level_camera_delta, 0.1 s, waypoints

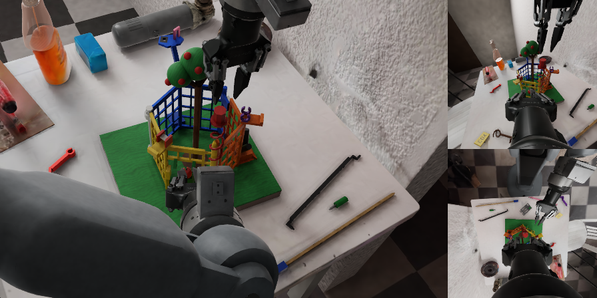R 43 521 467, -6 100 2, -89 -5 -45, 32. L -10 637 405, -16 59 79, 99 8 14, 17. Camera 845, 6 81 58, 100 -8 0

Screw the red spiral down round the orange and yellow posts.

R498500503500502498501 L501501499500500500501
